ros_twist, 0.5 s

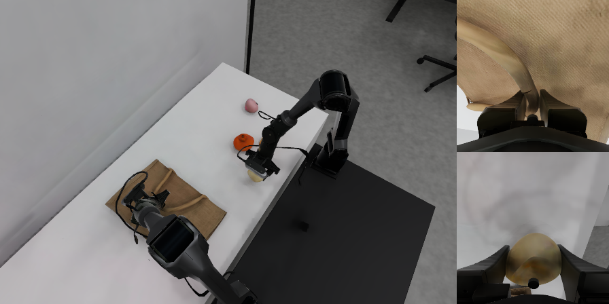R 196 -121 59, 0 27 -96, -100 3 0, 59. L 426 215 78, 33 -26 -91, 16 96 -21, 16. Camera 13 324 1021, 30 -41 -86, -81 -59 0

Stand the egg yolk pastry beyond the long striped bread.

right_twist: {linear: {x: 0.071, y: -0.105, z: 0.093}, angular: {x: 0.04, y: -0.18, z: -0.49}}
right_gripper: {position: 0.054}
left_twist: {linear: {x: -0.002, y: -0.056, z: 0.117}, angular: {x: -0.12, y: 0.11, z: 0.04}}
left_gripper: {position: 0.011}
